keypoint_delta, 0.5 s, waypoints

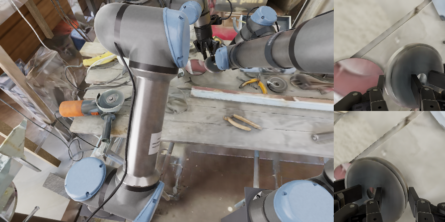R 227 693 707, -26 94 23, 69 35 -63, 39. L 168 692 760, 26 93 -25, 69 -36 -63, 39. Camera 764, -5 83 55, 100 6 0

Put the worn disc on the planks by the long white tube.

R492496469501500500495498506 L495496466497502503504499498
